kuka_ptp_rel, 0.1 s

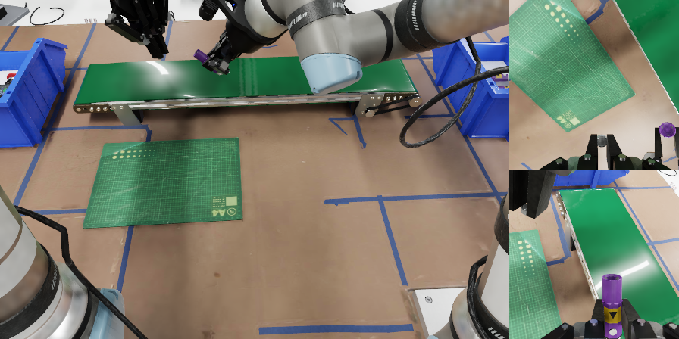R joints 111 -74 115 -171 -67 -47, 523 76 192, 40 56 -73, 91 -33 25, 18. L joints -90 -96 -97 -89 73 -54, 472 161 251, -19 -28 -94, 82 -57 0, 10. Camera -131 18 631, 65 -2 -76, -5 -100 -1

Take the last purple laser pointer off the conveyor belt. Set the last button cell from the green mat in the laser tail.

R: PTP_REL {A1 -0.82, A2 0.53, A3 1.32, A4 -3.64, A5 1.38, A6 2.85}
R: GRIP(0.4)
L: PTP_REL {A1 -1.04, A2 -1.34, A3 1.26, A4 -0.25, A5 -1.25, A6 -0.76}
L: GRIP(0.1)
